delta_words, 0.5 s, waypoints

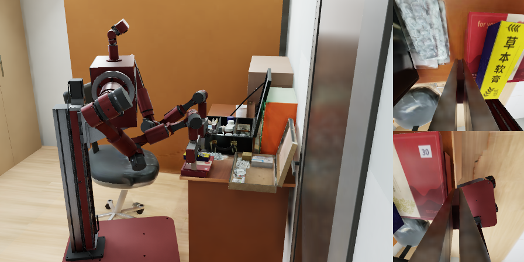R -12 830 1739, 2 99 11, -19 11 -98, 0. L 31 806 1959, -1 100 -10, -19 -10 -98, 0. Camera 887, 0 34 94, 100 0 0

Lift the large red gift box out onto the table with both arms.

R left 2 down 14 away 8 tipaway 0 L left 2 down 36 near 4 tipaway 0
